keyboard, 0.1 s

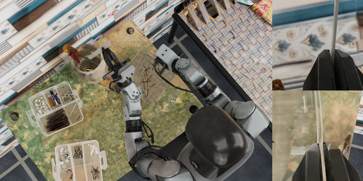R 99 1233 351, -53 75 39, 61 2 80, 2. L -92 1003 322, -49 -42 76, 77 20 60, 2. Camera 1258, 1 98 18, 100 -1 0

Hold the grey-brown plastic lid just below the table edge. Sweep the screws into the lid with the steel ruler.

R> a1 f3 x2 L> f5 s1 x2
